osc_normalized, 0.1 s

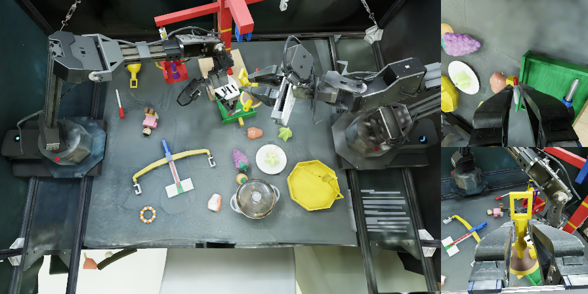R 43 -68 321, 35 88 -33, 94 -34 8, 15. L 93 -42 78, -43 -16 -89, 81 35 -46, 5. Camera -257 -3 828, 29 0 -96, -2 -100 0

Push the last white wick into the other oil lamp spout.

[0.006, -0.048, 0.001, 0.000, 0.000, 0.000, 1.00, -0.047, 0.015, 0.040, -0.034, 0.073, 0.071, 1.00]
